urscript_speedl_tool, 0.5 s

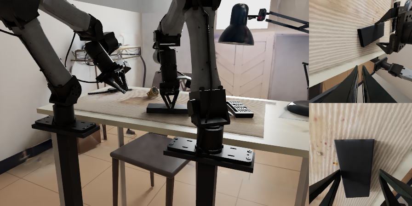R 61 243 856, 9 100 -4, -11 -3 -99, 86. L -108 184 843, 59 79 -15, 74 -61 -28, 11. Camera 279, 0 27 96, 100 0 0

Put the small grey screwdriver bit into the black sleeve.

speedl(in_tool([0.001, -0.008, -0.095, 0.03, 0.00, 0.00]), a=5) # right
rq_move(31) # right
speedl(in_tool([0.000, -0.001, 0.000, 0.00, 0.00, 0.00]), a=5) # left
rq_move(226) # left
